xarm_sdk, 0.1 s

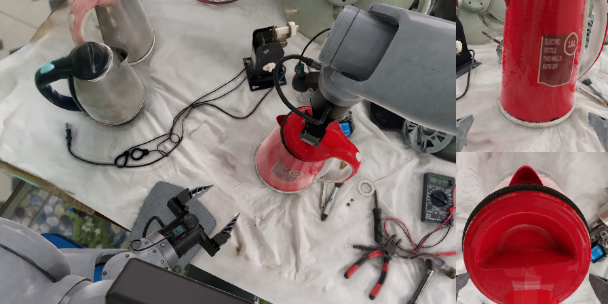R 416 -74 292, 3 0 -100, 99 -17 3, 82. L 228 55 157, 83 -42 -35, -45 -89 0, 82. Camera 97 -5 942, 30 11 -95, 34 -94 0
right.set_servo_cartesian([415.6, -73.7, 292.1, 178.5, -0.5, 80.3])
right.set_gripper_position(843)
left.set_servo_cartesian([228.3, 55.3, 156.7, 179.3, -69.3, -26.1])
left.set_gripper_position(843)

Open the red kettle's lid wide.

right.set_servo_cartesian([416.7, -71.8, 292.1, 179.2, 0.8, 80.8])
right.set_gripper_position(850)
left.set_servo_cartesian([228.2, 55.3, 156.6, 179.1, -69.3, -26.0])
left.set_gripper_position(850)
